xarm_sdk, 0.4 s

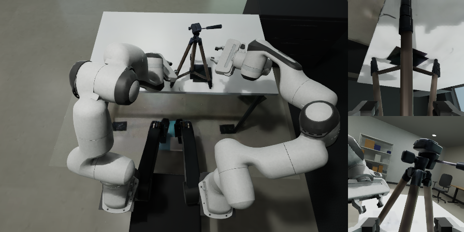R 628 -215 298, 39 91 -11, 90 -36 24, 53. L 614 8 189, 45 -72 -53, 85 53 1, 51. Camera -177 -29 1116, 46 2 -89, 5 -100 1
right.set_servo_cartesian([627.6, -214.9, 298.4, 115.1, -74.7, 132.3])
right.set_gripper_position(574)
left.set_servo_cartesian([614.0, 8.4, 189.4, 179.3, 57.8, 121.4])
left.set_gripper_position(560)

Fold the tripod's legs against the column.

right.set_servo_cartesian([619.2, -224.7, 340.0, 134.7, -60.1, 117.9])
right.set_gripper_position(597)
left.set_servo_cartesian([637.7, -23.2, 165.2, 179.3, 57.8, 121.8])
left.set_gripper_position(415)
